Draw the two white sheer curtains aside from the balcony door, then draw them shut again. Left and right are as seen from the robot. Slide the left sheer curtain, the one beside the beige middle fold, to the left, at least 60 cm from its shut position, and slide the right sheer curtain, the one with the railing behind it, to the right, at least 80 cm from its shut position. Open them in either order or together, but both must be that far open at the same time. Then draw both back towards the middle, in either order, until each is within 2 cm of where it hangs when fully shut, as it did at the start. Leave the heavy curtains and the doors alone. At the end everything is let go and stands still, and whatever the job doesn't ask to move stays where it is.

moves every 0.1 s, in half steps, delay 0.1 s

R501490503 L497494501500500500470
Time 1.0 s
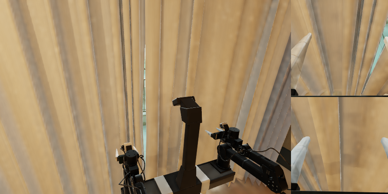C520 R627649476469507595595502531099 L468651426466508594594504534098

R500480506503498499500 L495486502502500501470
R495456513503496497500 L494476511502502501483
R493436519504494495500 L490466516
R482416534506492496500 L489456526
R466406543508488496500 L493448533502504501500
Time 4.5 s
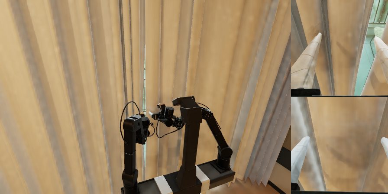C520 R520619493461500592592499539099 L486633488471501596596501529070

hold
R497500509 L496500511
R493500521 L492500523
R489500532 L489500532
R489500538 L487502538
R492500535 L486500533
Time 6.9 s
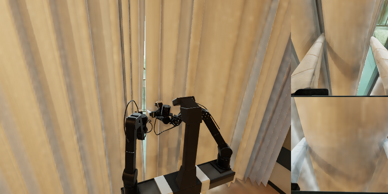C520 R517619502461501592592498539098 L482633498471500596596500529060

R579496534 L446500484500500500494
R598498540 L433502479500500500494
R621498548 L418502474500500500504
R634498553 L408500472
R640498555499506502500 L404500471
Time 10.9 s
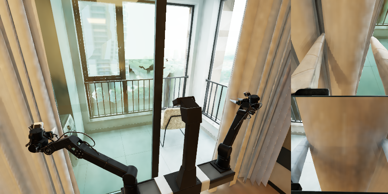C520 R714619562460500592592499540096 L334633453472500596596500528059

R491504514 L501498511
R491504514 L499498508
R491504514 L500498506
R491504514 L500500506
R491504514 L500500506
R491504514 L502500507
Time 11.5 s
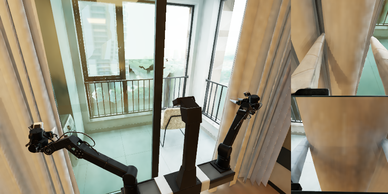C520 R715619562460500592592499540096 L333633453472500596596500528059

R487504513 L506500508
R482504511 L509500510
R462500506 L525500513
R443502499 L540502518
R408502490 L564502524
R385500484498494499500 L581502530
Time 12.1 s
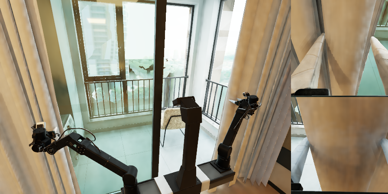C520 R711619561464499593593499536094 L337633454469499595595500531060

R364502476497494501500 L596502533498506499500
R353500473499494502500 L606502536498506499500
R345500470499492502500 L610502538498508499500
R343500469499492502500 L612502538498508499500
R344500467500492500500 L612502538498508499500
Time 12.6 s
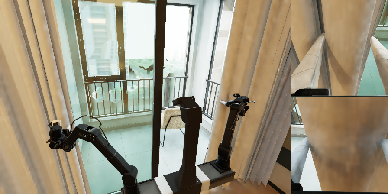C520 R684619553465500594594499535094 L357633460468500595595500532060

R342500467500490500500 L613502539500508500500
R342502467497490501500 L613502539500508500500
R343502465497490501500 L613502539498508499500
R342502462499488502500 L614502537498508499500
R340502462500486500500 L614502537500508500500
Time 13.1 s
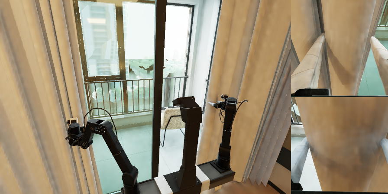C520 R654619544467500594594500533095 L381633468467500595595500533060

R340502462500486500500 L614502537500510500500
R340502462499486502500 L614502537498510499500
R340502460499484502500 L614502537498510499500
R340502460500484500500 L616500538500510500500
R342502460500484500500 L614500537500510500500
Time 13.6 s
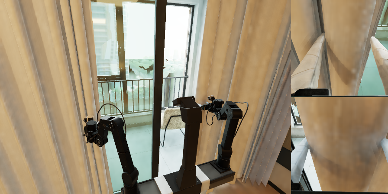C520 R623619534469500595595500531095 L404633475467500594594500533060

R342502460500482500500 L616500538500510500500
R342502460498482499500 L615500535500510500500
R342502460498484499500 L615500535500510500500
R342502460500484500500 L615500535500510500500
R342502460500484500500 L615500535500512500500
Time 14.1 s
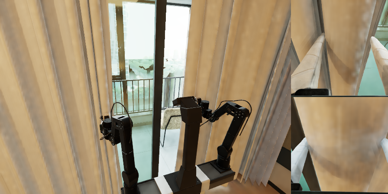C520 R593619525468501595595500532095 L428633482467500594594500533060

R342502460500484500500 L613500535500512500500
R342500460500484500500 L613500535498510499500
R344502461500486500500 L613500535500510500500
R348502462502488501500 L613500535500512500500
R351500466502490501500 L613500535500512500500
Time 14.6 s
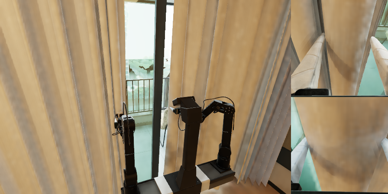C520 R561619515465501594594499535096 L452633489466500594594500534060

R355500467502490501500 L613500535500512500500
R366500471501492503500 L609500533500512500500
R376500474 L605500532500510500500
R395500481 L596500529500512500500
R410500484 L585500525500512500500
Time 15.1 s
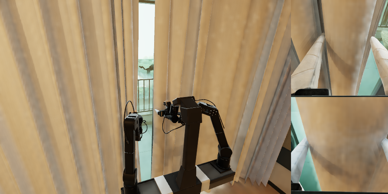C520 R529619505462501592592499538096 L473633496466500594594500534060

R435500492 L567500519500510500500
R450500498 L557500518500510500500
R469500504 L542500512500510500500
R482500509 L531500509500510500500
R494500511 L523500506500510500500
